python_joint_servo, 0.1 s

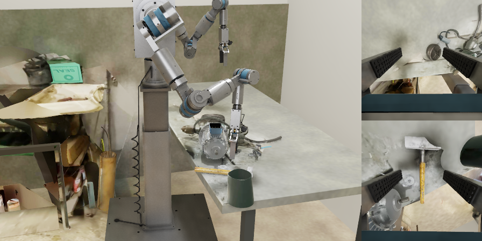R joints 123 -65 -121 -90 31 115 46, 315 -355 85, -7 -16 -99, -32 -93 17, 92. L joints -123 -80 108 -117 -31 140 -37, 411 401 324, 3 -2 -100, 2 -100 2, 93. Torso joints 193. Base. Camera -76 -1976 857, 9 93 -34, 100 -10 0
right.servo_j([2.155, -1.138, -2.107, -1.570, 0.538, 2.003, 0.797])
right.gripper.move(0.092)
left.servo_j([-2.139, -1.389, 1.891, -2.042, -0.539, 2.443, -0.647])
left.gripper.move(0.093)
torso.move(0.193)
base.move(0.000, 0.000, 0.000)

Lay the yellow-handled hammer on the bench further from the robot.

right.gripper.move(0.089)
